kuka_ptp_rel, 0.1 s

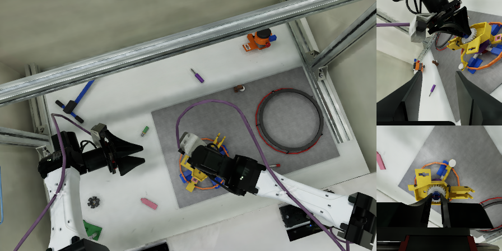R joints 51 100 78 -38 4 8, 258 4 117, 36 32 -87, 67 -74 0, 22. L joints 8 110 84 -70 70 -27, 331 191 210, 11 -94 -32, -57 21 -80, 50. Camera 233 70 956, 18 -5 -98, -28 -96 0

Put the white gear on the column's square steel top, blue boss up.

R: PTP_REL {A1 0.00, A2 0.04, A3 -0.11, A4 0.14, A5 0.00, A6 0.00}
R: GRIP(0.0)
L: GRIP(49.7)
